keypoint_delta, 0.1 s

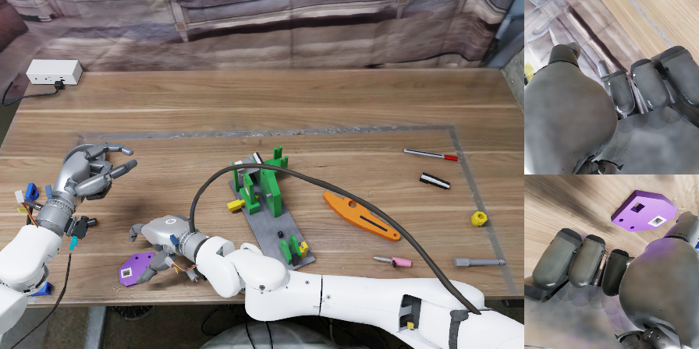R -257 832 352, -47 87 -16, 31 -1 -95, 85, tips -55 -113 235, -55 -217 235, -14 -141 137, 7 -140 130, 21 -146 122. L -271 678 507, 91 22 36, -42 31 85, 30, tips -60 150 219, -60 189 219, -25 149 131, -6 151 126, 10 156 118. Camera 877, 0 82 57, 100 0 0

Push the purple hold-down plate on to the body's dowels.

R497508498498500504501499496t500500500i500501500 L500500500498502504502499496i500500500
